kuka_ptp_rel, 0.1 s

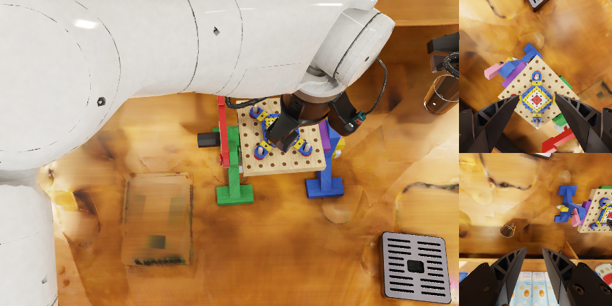R joints 70 -67 -92 -102 -24 -42 0, 464 -300 277, 29 3 -96, -5 100 2, 30. L joints -33 -93 36 -82 -49 21 -60, 408 -78 187, 9 0 -100, -74 67 -7, 73. Camera 94 39 784, 42 -1 -91, -4 -100 0

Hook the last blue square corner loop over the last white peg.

R: GRIP(31.4)
L: PTP_REL {A1 -0.03, A2 0.24, A3 0.15, A4 0.01, A5 0.18, A6 -0.35, A7 -0.04}
L: GRIP(73.4)
